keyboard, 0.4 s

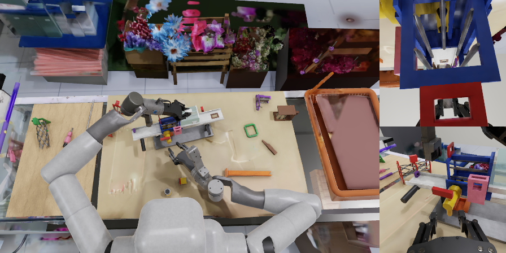R -71 1019 348, -64 21 74, 76 7 64, 36. L -13 945 480, 77 61 19, -23 -1 97, 14. Camera 1125, -1 92 40, 100 1 0

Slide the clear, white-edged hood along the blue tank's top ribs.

L> a5 s1 x14
